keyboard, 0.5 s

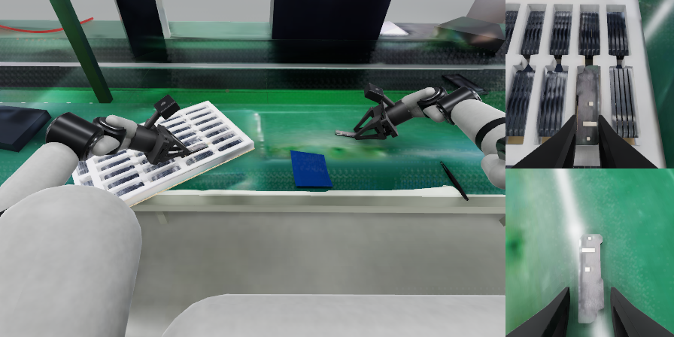R 309 443 580, -68 72 17, 25 0 97, 34. L -174 416 474, 61 66 44, 58 0 -81, 18. Base. Camera 457, 0 72 70, 100 -1 0

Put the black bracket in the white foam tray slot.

R> x21 L> f1 z14
